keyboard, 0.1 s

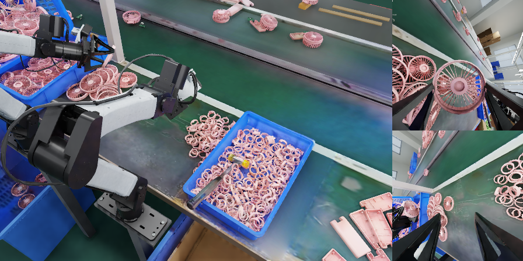R -81 619 684, -5 61 79, 59 66 -47, 62. L -310 609 877, 84 42 34, 52 -80 -30, 89. Camera 775, 0 75 66, 100 0 0

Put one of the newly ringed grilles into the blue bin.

R> d8 f2 s5 k4 q1 l2 z8 L> a7 f1 w8 i1 j4 x12
